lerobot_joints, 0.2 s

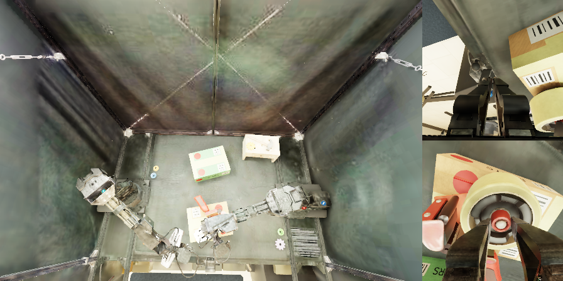R joints 18 30 -29 5 90 -104, -169 2 159, -8 -5 -100, -52 85 0, 23. L joints -42 0 28 18 34 -34, -255 128 122, -18 -47 -87, 94 -35 0, 0. Camera -175 8 1137, 44 0 -90, 2 -100 1
{"right_j1.pos": 17.6, "right_j2.pos": 29.7, "right_j3.pos": -29.3, "right_j4.pos": 4.8, "right_j5.pos": 90.0, "right_j6.pos": -103.6, "right_grip.pos": 43, "left_j1.pos": -42.2, "left_j2.pos": -0.1, "left_j3.pos": 27.9, "left_j4.pos": 18.2, "left_j5.pos": 34.5, "left_j6.pos": -34.4, "left_grip.pos": 0}

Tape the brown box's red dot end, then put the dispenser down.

{"right_j1.pos": 13.8, "right_j2.pos": 26.9, "right_j3.pos": -29.5, "right_j4.pos": 13.8, "right_j5.pos": 90.1, "right_j6.pos": -107.1, "right_grip.pos": 0, "left_j1.pos": -42.2, "left_j2.pos": -0.1, "left_j3.pos": 27.9, "left_j4.pos": 18.2, "left_j5.pos": 34.5, "left_j6.pos": -34.4, "left_grip.pos": 0}
